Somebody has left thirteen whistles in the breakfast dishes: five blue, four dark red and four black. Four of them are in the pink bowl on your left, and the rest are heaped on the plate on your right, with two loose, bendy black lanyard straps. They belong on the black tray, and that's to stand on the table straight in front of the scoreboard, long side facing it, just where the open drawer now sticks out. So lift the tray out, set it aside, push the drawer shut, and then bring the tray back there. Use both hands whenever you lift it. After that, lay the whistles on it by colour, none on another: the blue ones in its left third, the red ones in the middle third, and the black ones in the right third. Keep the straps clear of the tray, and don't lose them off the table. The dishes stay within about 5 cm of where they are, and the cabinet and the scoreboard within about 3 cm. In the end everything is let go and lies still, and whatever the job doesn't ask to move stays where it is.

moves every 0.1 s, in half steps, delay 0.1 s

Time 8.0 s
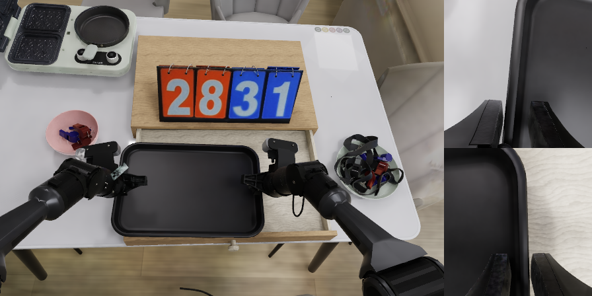C561 R539698333481593531598520498014 L455698330516593532598480508018

R344466488516496501490 L351488474512502497490
R342468491516494501490 L349490476512502499490
R340468495514496501490 L349494478510502499490
R340470497512496501490 L351496480508504498490
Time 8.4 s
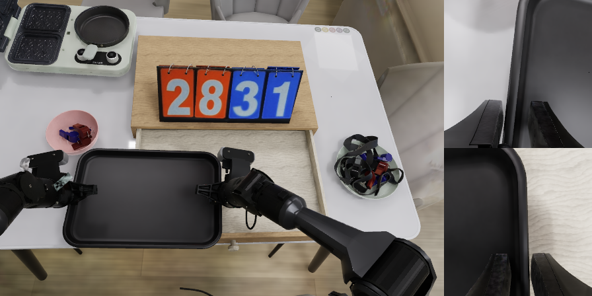C561 R514697327482592533598520499014 L430698325519592534597477508018

R340468499510496501490 L351498484508504500490
R340468499510496501490 L353502486506506500490
R340466499508498500490 L354500490506506498490
R338460499510498503490 L352498494508508498490
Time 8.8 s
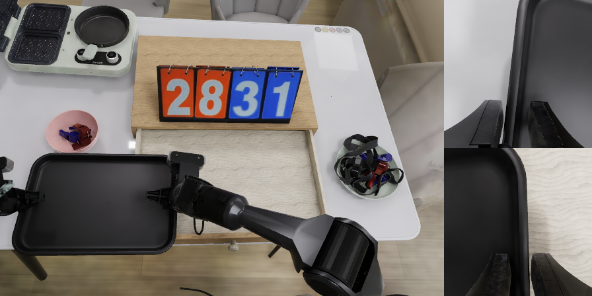C561 R488698324483592534598518500014 L405699320519592535597476510017

R340454499510498505490 L354496494508508498490
R342448497510498505490 L358492494508508498490
R356446496510498505490 L374494495508508498490
R372448495508498504490 L388498494508508498490
